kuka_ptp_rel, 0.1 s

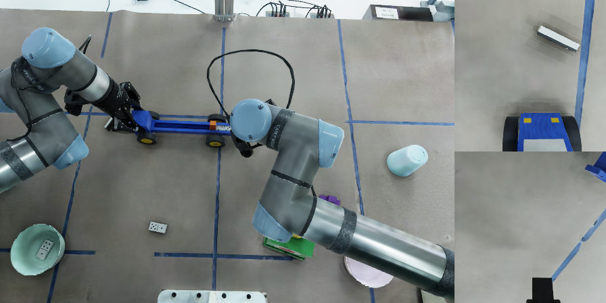R joints 30 -47 86 -102 80 -49, 547 -182 76, 38 -39 -84, 87 47 18, 22. L joints -46 -122 -76 -129 -131 -157, 550 213 72, -2 -34 -94, 100 -1 -2, 47. Camera 195 -22 807, 35 0 -94, 2 -100 1

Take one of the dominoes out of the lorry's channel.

R: PTP_REL {A1 -1.26, A2 -0.19, A3 -0.76, A4 -2.24, A5 -4.35, A6 -0.37}
R: GRIP(0.0)
L: GRIP(6.3)
